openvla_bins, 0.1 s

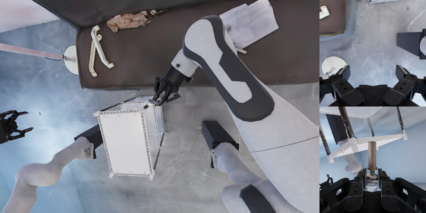R -6 -27 500, -54 72 44, 68 68 -26, 21. L -735 80 632, 16 -24 96, 2 97 24, 85. Camera 882, -17 23 -96

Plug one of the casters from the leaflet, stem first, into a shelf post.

107 142 131 125 110 118 0 128 128 128 128 128 128 255
